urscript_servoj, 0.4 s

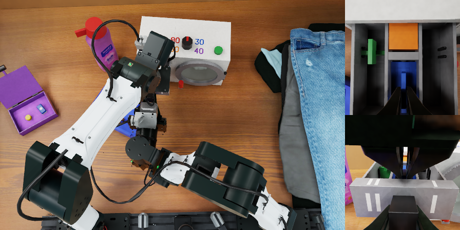R joints 64 126 56 66 70 3, 341 82 139, 99 -11 -1, -11 -99 0, 20. L joints -29 102 84 -46 -11 -20, 392 76 159, 46 -4 -89, -10 -99 -1, 6. Camera 28 28 894, 33 -1 -95, -2 -100 0
servoj([1.1199, 2.1927, 0.9831, 1.1524, 1.2153, 0.0556]) # right
rq_move(199) # right
servoj([-0.5015, 1.7843, 1.4591, -0.8083, -0.1851, -0.3425]) # left
rq_move(239) # left

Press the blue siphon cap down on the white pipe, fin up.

servoj([1.1191, 2.1927, 0.9780, 1.1668, 1.2119, 0.0387]) # right
rq_move(255) # right
servoj([-0.4973, 1.7767, 1.5169, -0.8696, -0.1836, -0.3410]) # left
rq_move(205) # left
